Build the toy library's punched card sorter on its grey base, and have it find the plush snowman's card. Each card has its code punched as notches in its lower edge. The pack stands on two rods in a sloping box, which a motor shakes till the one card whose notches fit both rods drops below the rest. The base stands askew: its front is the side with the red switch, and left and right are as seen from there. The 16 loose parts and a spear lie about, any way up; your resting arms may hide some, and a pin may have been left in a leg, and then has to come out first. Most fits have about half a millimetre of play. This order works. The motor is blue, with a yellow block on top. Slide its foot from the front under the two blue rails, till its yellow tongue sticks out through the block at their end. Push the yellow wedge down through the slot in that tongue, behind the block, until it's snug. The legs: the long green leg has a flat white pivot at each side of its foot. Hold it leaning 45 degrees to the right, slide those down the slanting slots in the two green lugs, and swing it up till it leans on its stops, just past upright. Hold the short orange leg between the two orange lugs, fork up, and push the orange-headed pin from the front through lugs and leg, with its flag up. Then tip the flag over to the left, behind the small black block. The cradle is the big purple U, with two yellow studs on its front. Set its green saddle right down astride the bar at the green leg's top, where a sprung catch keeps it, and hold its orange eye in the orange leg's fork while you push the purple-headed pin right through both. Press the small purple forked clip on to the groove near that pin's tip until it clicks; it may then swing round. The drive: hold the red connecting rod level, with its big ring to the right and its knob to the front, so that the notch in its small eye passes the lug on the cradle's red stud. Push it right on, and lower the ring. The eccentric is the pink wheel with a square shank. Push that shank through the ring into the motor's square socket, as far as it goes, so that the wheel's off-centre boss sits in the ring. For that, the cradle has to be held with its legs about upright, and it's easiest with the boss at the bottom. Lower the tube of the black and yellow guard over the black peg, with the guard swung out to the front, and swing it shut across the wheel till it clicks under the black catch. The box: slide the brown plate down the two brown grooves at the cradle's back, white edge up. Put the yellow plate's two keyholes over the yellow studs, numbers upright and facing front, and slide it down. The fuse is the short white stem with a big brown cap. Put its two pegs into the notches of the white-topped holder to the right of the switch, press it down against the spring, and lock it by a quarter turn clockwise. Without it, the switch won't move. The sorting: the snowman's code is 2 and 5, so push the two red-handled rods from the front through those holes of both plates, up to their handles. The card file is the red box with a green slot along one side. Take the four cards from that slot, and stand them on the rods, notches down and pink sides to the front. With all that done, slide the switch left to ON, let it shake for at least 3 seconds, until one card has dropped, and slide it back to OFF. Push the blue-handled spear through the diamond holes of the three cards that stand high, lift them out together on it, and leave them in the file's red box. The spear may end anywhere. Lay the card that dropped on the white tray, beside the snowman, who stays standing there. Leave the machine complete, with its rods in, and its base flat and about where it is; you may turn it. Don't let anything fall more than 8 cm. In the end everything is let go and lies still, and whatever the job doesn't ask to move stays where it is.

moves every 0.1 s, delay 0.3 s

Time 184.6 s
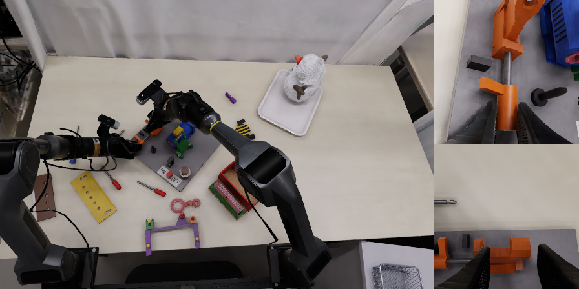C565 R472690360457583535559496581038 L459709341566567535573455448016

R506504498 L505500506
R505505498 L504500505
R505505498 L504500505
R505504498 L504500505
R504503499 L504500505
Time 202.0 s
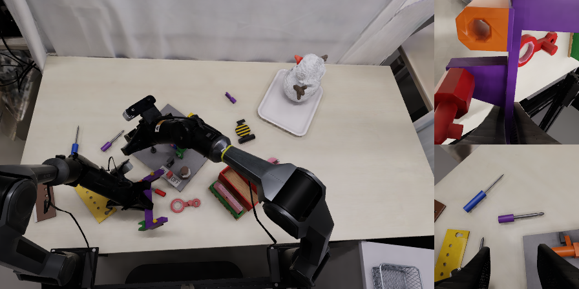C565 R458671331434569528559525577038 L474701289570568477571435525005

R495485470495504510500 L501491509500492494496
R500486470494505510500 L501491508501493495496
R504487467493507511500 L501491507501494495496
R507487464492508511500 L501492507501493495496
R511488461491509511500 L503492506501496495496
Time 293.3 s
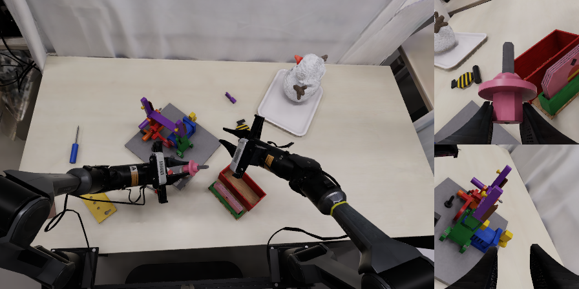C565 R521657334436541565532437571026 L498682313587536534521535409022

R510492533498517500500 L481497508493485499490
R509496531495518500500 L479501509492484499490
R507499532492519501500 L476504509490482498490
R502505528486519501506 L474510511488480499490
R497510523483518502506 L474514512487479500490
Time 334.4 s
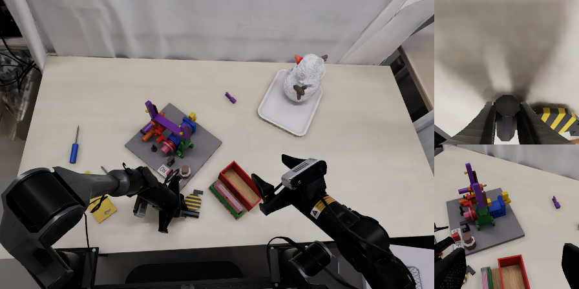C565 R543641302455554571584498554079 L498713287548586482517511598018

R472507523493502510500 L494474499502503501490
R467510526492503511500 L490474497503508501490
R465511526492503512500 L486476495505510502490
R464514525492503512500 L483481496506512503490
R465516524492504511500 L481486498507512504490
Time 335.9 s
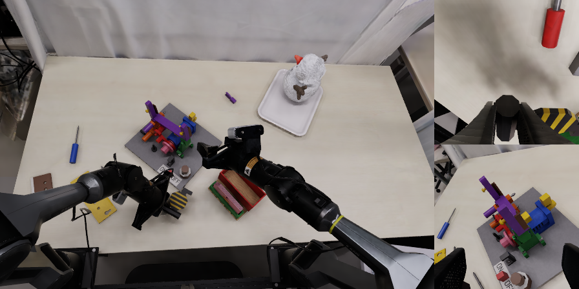C565 R511658323445556561583540538079 L484700288532594488546495588018

R477523506494503507500 L483499511509507504490
R476527505493504508500 L481500515511508505490
R474531506492504508500 L480500518512509505490
R475532504492504508500 L478499525515512506490
R476531503493504508500 L476498529518514507490
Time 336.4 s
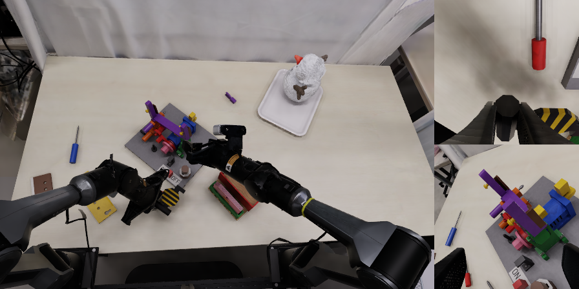C565 R501668327442556559580552529079 L476699291523597496556490582018

R484521501496502505500 L476497533520515508490
R491510500 L476496534520516508490
R497503500 L478494534520516508490
R498501499 L480493534520517508490
R498502499 L483492533519518508490
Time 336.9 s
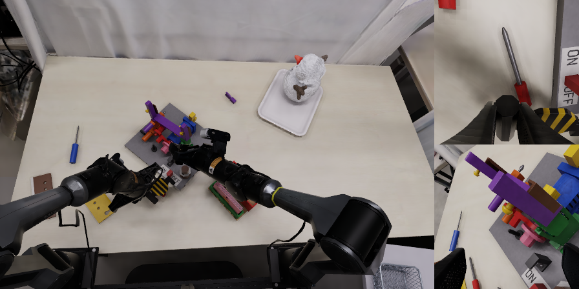C565 R494679328440556557576562519079 L467699302514598514571480567018

R499502499 L485492533519518508490
R499502499 L488491531518519507490
R500502499 L489490530518519507490
L492489528517520507490
L494488528517520507490
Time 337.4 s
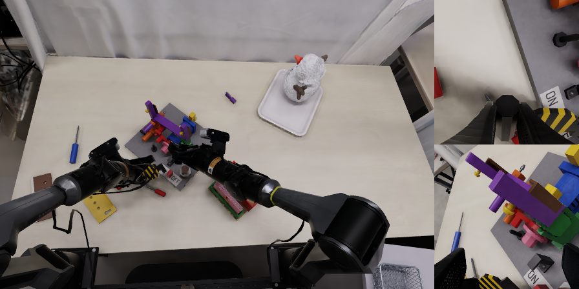C565 R493679328440556557576562519079 L459697316509592537588475541018

L497488526517521507490
L499488525517521507490
L501489523516521507490
L503490522515521506490
L506492520513521505490
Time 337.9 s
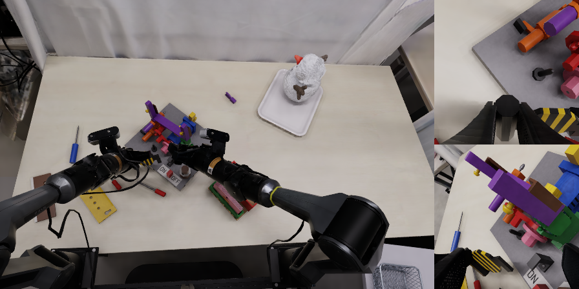C565 R493679328440556557576562519079 L457693328512583554597480510018

L508493518513522505490
L510494516513523505490
L512493516513524505490
L514493515513524503490
L515494514512523501490
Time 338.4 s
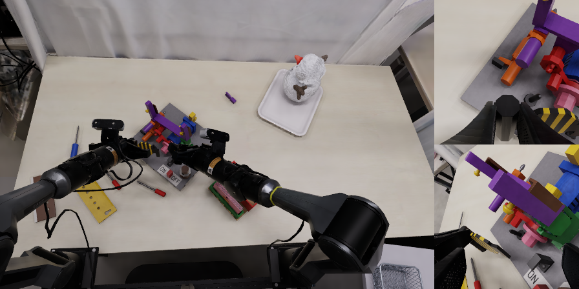C565 R493679328440556557576562519079 L458690335522575562597487481018

L517494512512524500490
L518493511512525500490
L518494507511525498490
L517495505510525497490
L516496501510525496490
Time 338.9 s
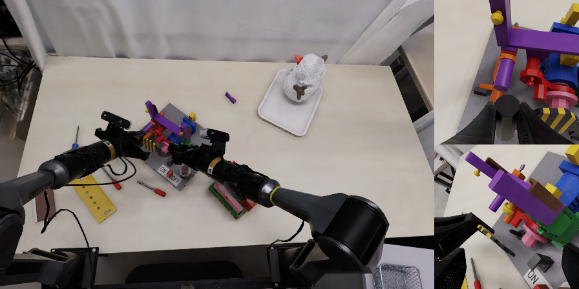C565 R493679328440556557576562519079 L463689341542566562585495447018

L515496499509524495490
L511495498507518496490
L509495496506516495490
L508496494506516495490
L506496495505514495490
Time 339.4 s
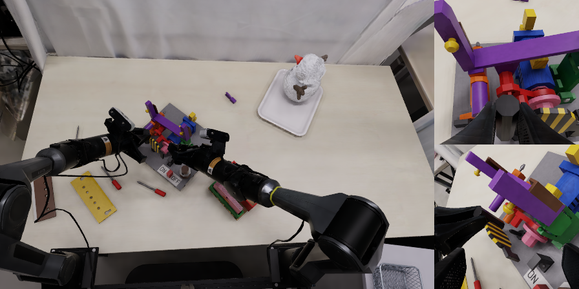C565 R493679328440556557576562519079 L468689341562558553565498424018

L505495494504512495490
L505495494504512495490
L504496495503508496490
L503496497502505497490
L501496499502502498490
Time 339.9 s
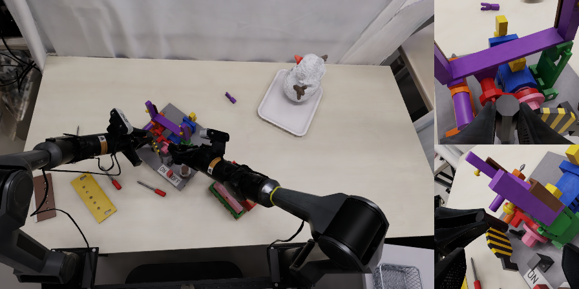C565 R493679328440556557576562519079 L470689339573553543552499415018

L501496500
L501496500
L501497500
L501497501
L500498501
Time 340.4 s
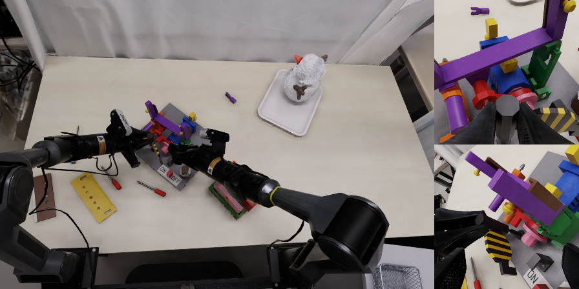C565 R493679328440556557576562519079 L470689338575552542550499413018

hold
hold
hold
hold
L501503500
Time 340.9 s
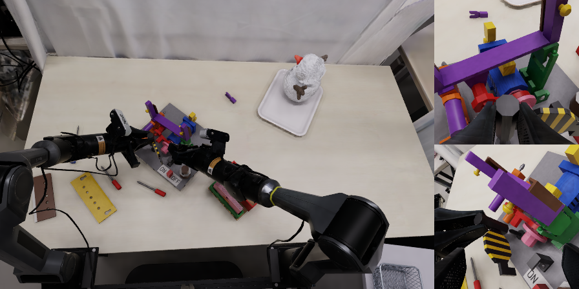C565 R493679328440556557576562519079 L470688338576550542549499413018

L502507500
L502508500
L502508499
L502507498
L502507498
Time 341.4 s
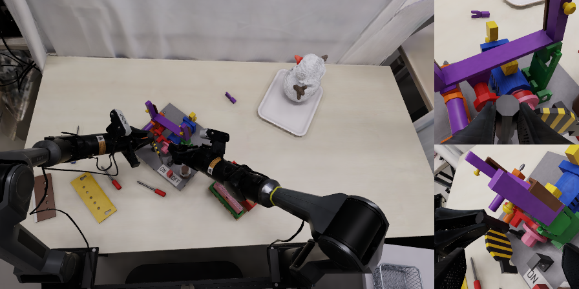C565 R493679328440556557576562519079 L470690339575550543550500413018

L502509497
L502511496
L502513496
L501517495
L500519495
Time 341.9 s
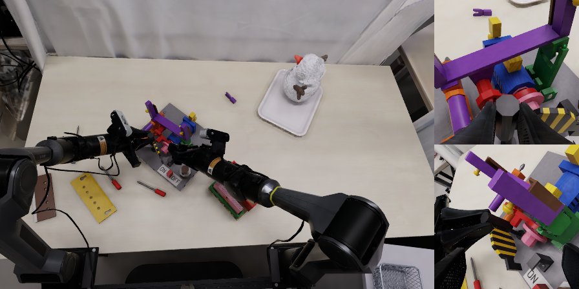C565 R493679328440556557576562519079 L470691340576549544550500413018

L500522495498501502490
L500523495497501503490
L501526495496501504490
L501528495496500505490
L501529495496500505490
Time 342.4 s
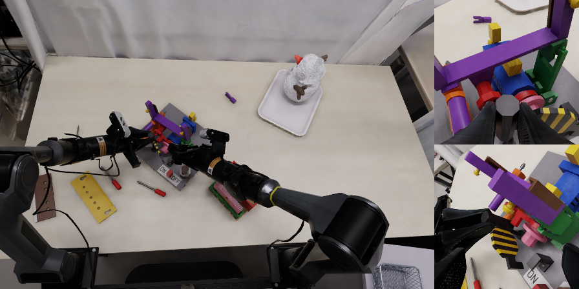C565 R493679328440556557576562519079 L470691340578544544549501413018

L501528495495500506490
L500528494495500507490
L500528494494500508490
L500528494494500508490
L500528494494500508490
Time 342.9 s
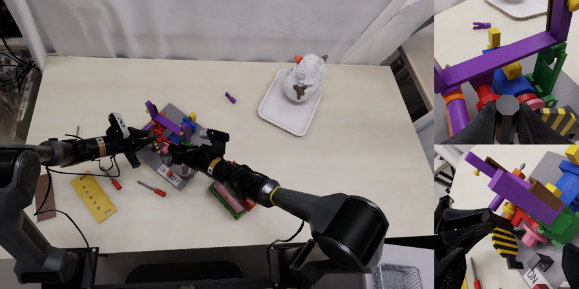C565 R493679328440556557576562519079 L471691340579541545549501413018

L500528494494500508490
L499528494494500508490
L500528494494500508490
L500528494494500508490
L500528494494500508490
L500528494494501508490
L500528494494501508490
L500528494494500508490
L500500500500500500490
hold
L500504500
L500504500
L499501500
L499498500
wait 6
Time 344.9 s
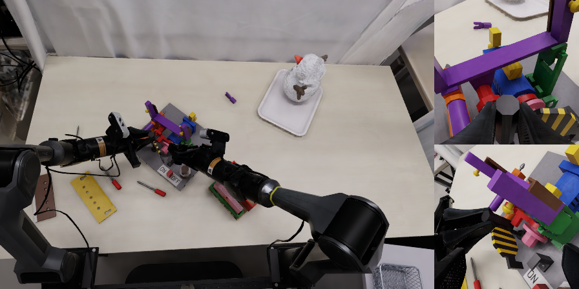C565 R493679328440556557576562519079 L471691340579541545549500413018

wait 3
L500500498
L501500496499500500490
L501500494498500500490
L501501492
L501502492
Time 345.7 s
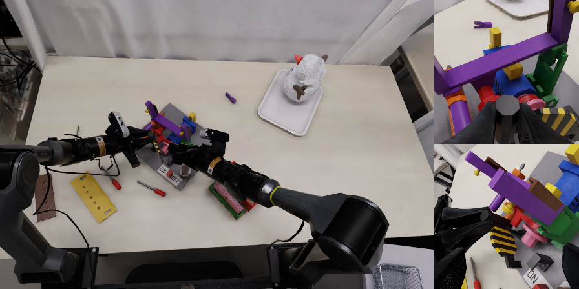C565 R493679328440556557576562519079 L471690341579542545549501413018

L501503493
L501502495
L501502496
L501502496
L501503496
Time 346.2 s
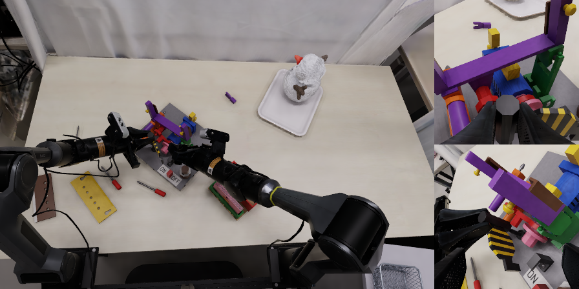C565 R493679328440556557576562519079 L471690339579542545550500413018

L501503497
L501502498
hold
hold
hold
hold
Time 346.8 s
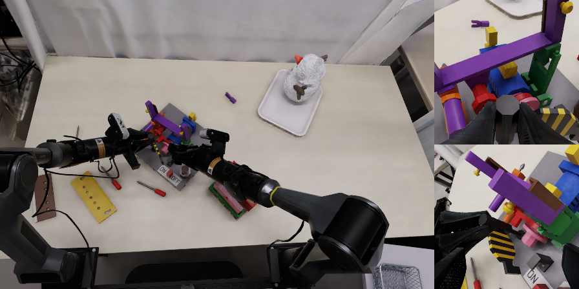C565 R493679328440556557576562519079 L471690338579543544549499413018

L499502500
L498504501
L499506501
L499508501
L499509501
L500509502
L500510501
L500512500
L500508500
L500507500
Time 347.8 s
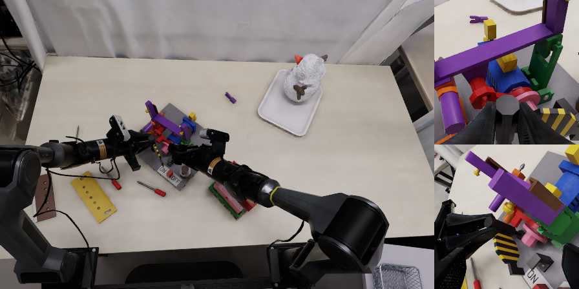C565 R493679328440556557576562519079 L471694338579543544549500413018

L500508500
L500507500
L500507500
L500508500
L500507500
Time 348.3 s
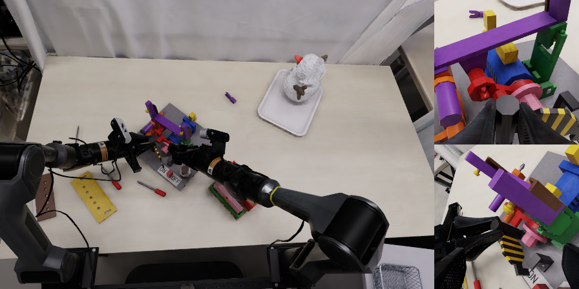C565 R493679328440556557576562519079 L471697338579543544549500413018

L500505500
L500502500
hold
hold
L500501500500496499490
